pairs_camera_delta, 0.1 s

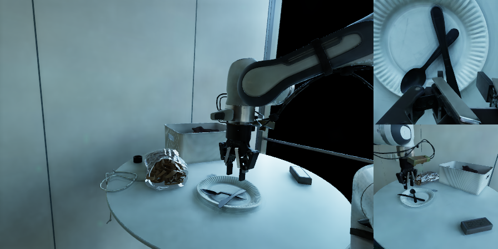R 155 158 587, -3 99 13, 56 12 -82, 48. Camera 343, 4 -99 -16

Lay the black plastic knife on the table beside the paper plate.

position x=-8 y=+11 z=+3 rotation rx=+1.4 ry=-7.3 rz=-0.6 grip=-1
